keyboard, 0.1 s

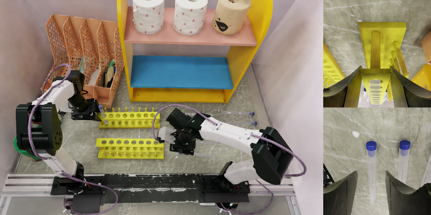R 138 887 330, -19 98 2, 12 0 99, 38. L -257 863 472, 13 99 0, -3 1 100, 37. Camera 942, 3 85 52, 100 -4 0

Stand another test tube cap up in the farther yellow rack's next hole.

R> a1 f1 w1 x1 L> x19
